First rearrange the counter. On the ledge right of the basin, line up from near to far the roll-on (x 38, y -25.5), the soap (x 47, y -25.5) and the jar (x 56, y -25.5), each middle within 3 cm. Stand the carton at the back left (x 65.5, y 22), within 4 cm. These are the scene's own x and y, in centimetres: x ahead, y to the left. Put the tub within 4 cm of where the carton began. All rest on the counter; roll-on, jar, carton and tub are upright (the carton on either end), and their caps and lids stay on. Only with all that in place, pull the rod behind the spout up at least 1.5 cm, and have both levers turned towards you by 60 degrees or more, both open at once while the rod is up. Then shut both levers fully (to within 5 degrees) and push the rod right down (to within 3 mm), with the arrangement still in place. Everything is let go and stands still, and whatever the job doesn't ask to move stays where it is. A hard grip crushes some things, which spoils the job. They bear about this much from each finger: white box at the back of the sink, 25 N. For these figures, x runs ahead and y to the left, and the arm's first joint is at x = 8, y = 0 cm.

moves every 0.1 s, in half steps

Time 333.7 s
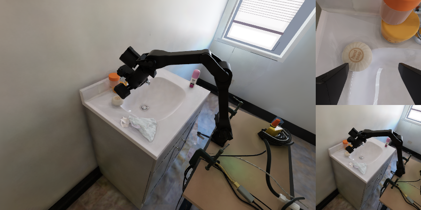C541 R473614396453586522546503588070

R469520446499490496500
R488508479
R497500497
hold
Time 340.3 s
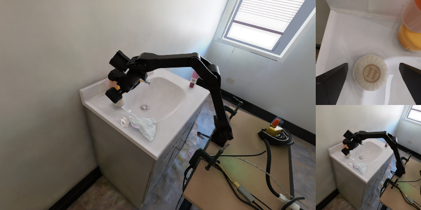C541 R467618394455587520544502590072

R516522488
R516520488500498500500
R513516492
R503514497
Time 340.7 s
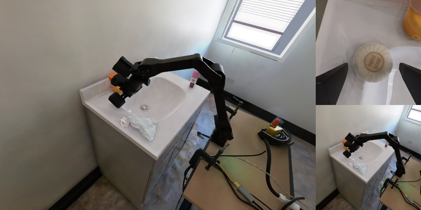C541 R469622391455587520544502590072

R492514504
R487514507
R488518505
R490514505
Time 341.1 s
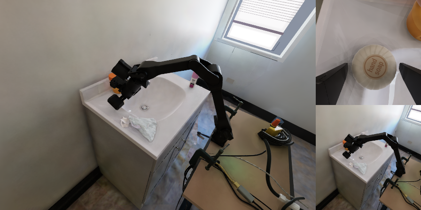C541 R468625392455587520544502590072

R493506502502500501495
R497500501502500501495
R500498500500500500490
R500500500500500500490
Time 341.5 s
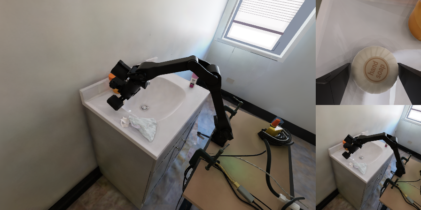C541 R467626392455587520544502590062

R500498500500500500495
R499498502500500500490
R499500502500500500495
R500500500500500500495
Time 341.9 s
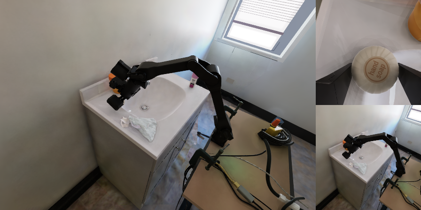C541 R467626392454587520544502590058

R500486500500500500490
R501476498500500500495
R500470500499500502495
R502470501499500502495
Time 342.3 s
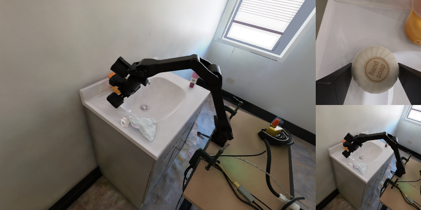C541 R467622392454587520544502590058

R502470501500500500505
R500470500
R501480503
R500492500
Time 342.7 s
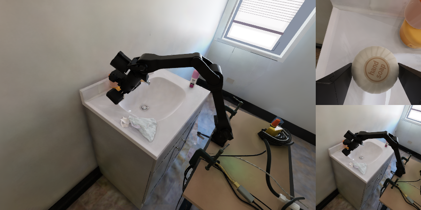C541 R467617392454587520544502590058

hold
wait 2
R524476531500506500500
R577424589500518500500
R627382630500528500500
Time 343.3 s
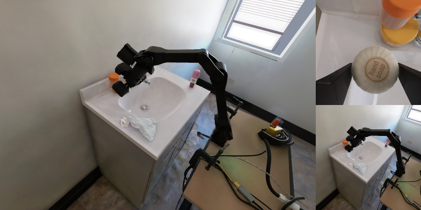C541 R476608403456587523550502586058

R618396604502526501500
R560452544500512500500
R513492506
hold
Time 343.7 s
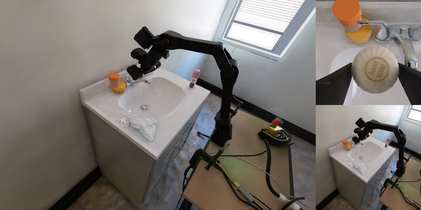C541 R488598413458587527557502582058

hold
hold
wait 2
R507502513500502500500
R526512546499508497500
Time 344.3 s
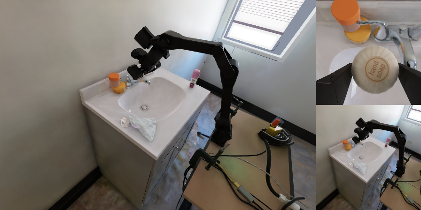C541 R489598414458587527558502581058

R553526592498518493500
R583536631497526491500
R610546650495530490500
R636552656492534491500
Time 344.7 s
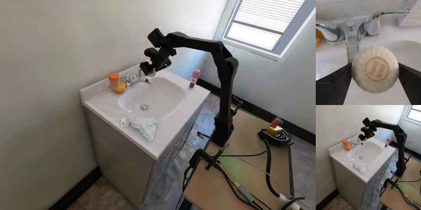C541 R507606441469590531572501569058

R656554645490536493500
R671552631490534493500
R668550607489532495500
R651542581491528495500
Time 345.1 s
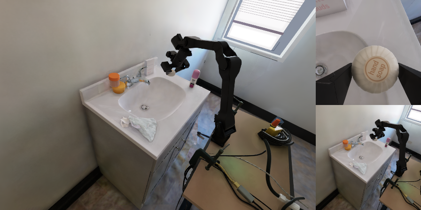C541 R540616465481593531587501550058

R617530553494520498500
R573518529496512499500
R526508510
hold
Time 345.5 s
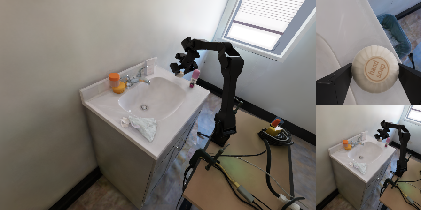C541 R553619470484594530590502543058

hold
hold
hold
R500512500
R499524502
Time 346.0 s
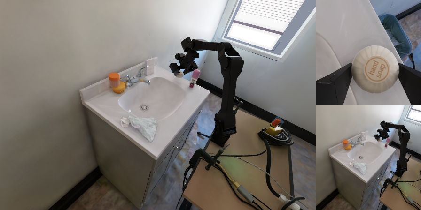C541 R553620470484594530590502544058

R500530500
R500522500
R500514500
R500512500
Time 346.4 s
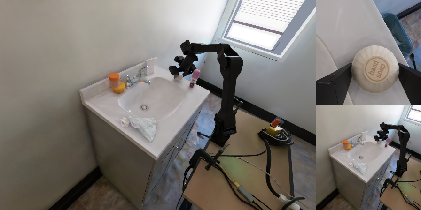C541 R553624470484594530590502544058

R500516500
R500510500500500500515
R500504500500500500515
R501504498500500500510
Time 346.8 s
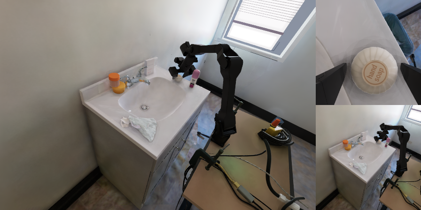C541 R553626471483594530590502544074

hold
hold
hold
hold
R502486501
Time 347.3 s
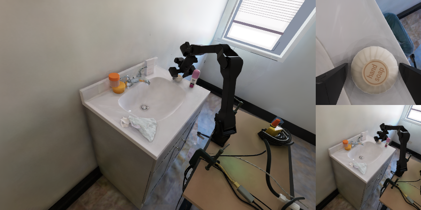C541 R553626470483594530590502544072

R501474498
R500468500
R501472498
R500470500
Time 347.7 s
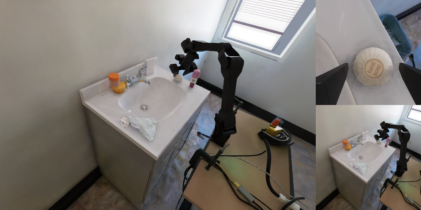C541 R553620470483594530590502544072

R501472498
R501470498
R500470500
R500482500
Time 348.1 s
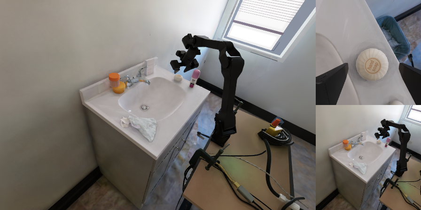C541 R553614471483594531590502544072

R500494500
hold
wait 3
R484498499501496503500
R442496492507486504500
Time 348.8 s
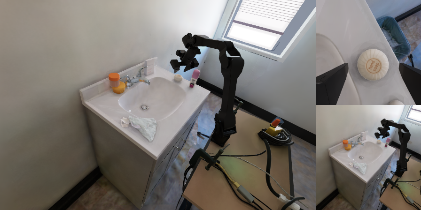C541 R551613470482593531589502545072

R383490480514472509500
R328482461521458515500
R292474435523450520500
R274468404524444522500
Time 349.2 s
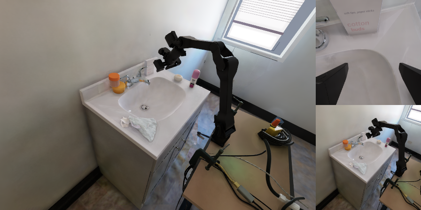C541 R516610461462586535572503569072

R272462372523442526500
R286460345521440527500
R315460335519444527500
R354464343515454526500
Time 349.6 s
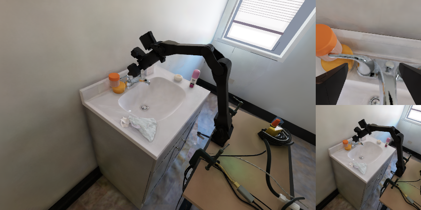C541 R475603430435572526539502592072

R394468370511464520500
R441480419505478512500
R477490468503492505500
R497498497
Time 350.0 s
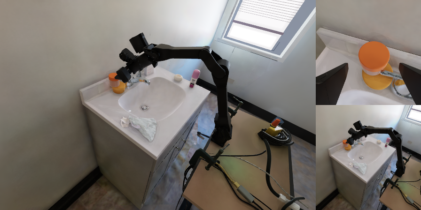C541 R463600416427566519526502596072

hold
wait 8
R491506501
R484516505
R476520503
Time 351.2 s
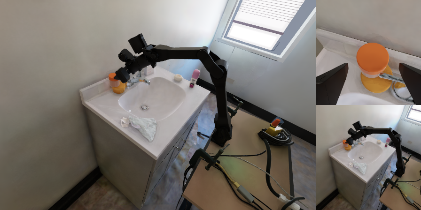C541 R462601417427566519527501596072

R475522505
R477520506
R484516505
R484514503
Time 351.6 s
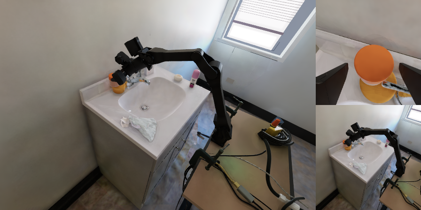C541 R458605418427566519527501596072

R480516504
R487512502500498500495
R496504501500500500495
R500500500500500500490
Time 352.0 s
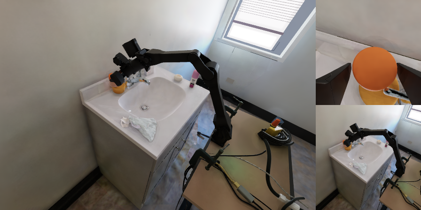C541 R456607419427566519527501596064

R499500497500500500490
R498500499498500499495
R498500499498500499490
R500500500500500500490
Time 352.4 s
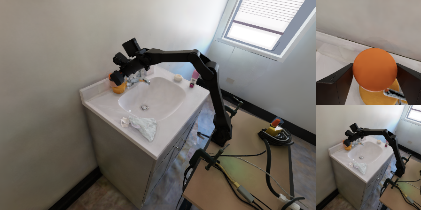C541 R456607419427566519527501596054

R502502501500500500490
R500502500500500500490
R500502500500500500495
R500502500500500500495
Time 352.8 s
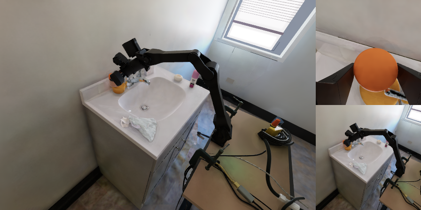C541 R456607418427565519527501596053

R499492496500500500495
R496480492500500500505
R497470495
R497466495
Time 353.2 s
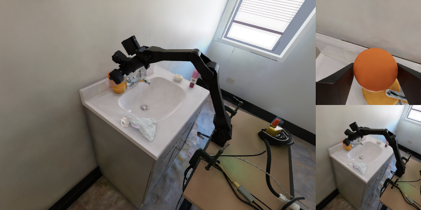C541 R455603418427566519526502596053

R500466500
R502466501
R501466498
R501466498
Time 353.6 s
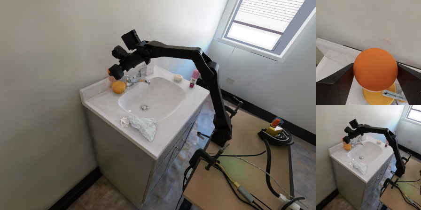C541 R455598418427566519526502596053

R500464500
R500468500
R507472498
R514474496
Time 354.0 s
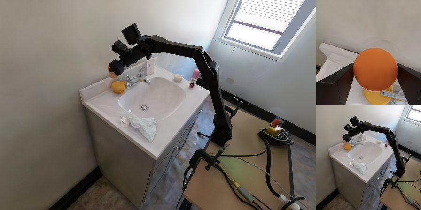C541 R456592417427566519527502596053

R518474495
R519472493
R511482497
R503492497
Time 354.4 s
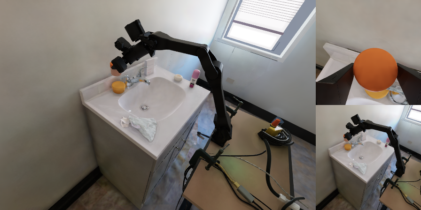C541 R459588417427566519527502596053

R498496499
hold
hold
R500496500
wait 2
R512498521500504500500
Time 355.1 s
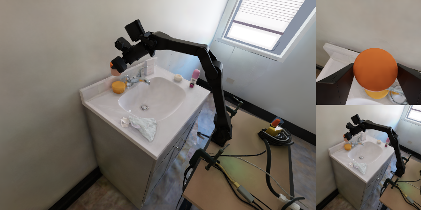C541 R459588417427566519527502596053

R551502572500520500500
R606508638500538500500
R663516683498556499500
R710520693498566499500
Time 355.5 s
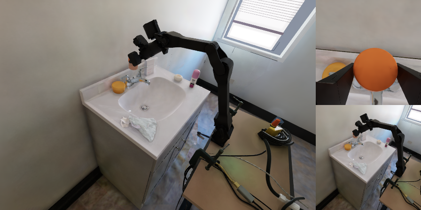C541 R483590445436566539553502585053

R741524676500570500500
R750526639500568500500
R732526597500560500500
R687522560500548500500
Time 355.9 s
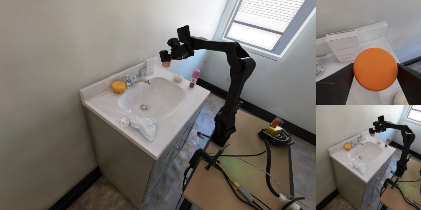C541 R531594472460566563585501553053

R616514530500530500500
R548506509500512500500
R506500500
hold
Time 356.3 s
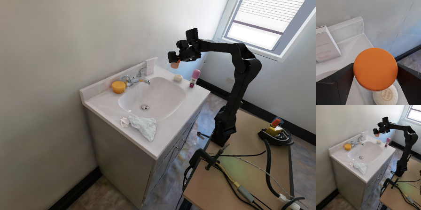C541 R541595474466566567589501545053

hold
hold
R496512505
R495520511
R494528513
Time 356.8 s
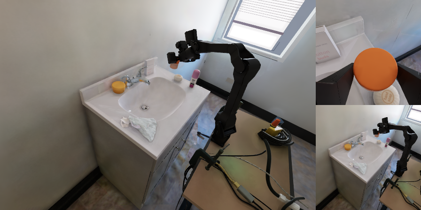C541 R541598475465566567589501545053

R494530513
R495526511
R493528510
R494528513
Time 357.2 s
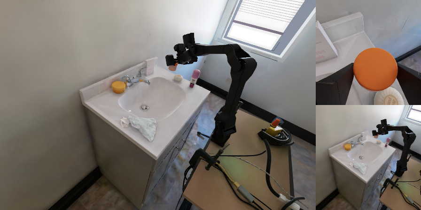C541 R539603478465566567589501545053

R494530513
R494528513
R493526510
R495528511
